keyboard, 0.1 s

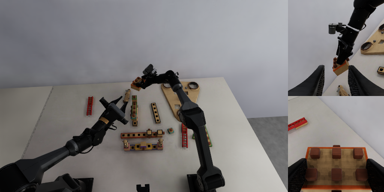R -42 710 682, -80 49 34, 46 13 88, 77. L -120 587 429, 47 11 88, 66 62 -43, 31. Camera 887, -2 79 62, 100 3 0

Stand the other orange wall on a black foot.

R> a1 r15 s1 k1 e1 x41 L> d1 f6 s2 k1 j1 x1
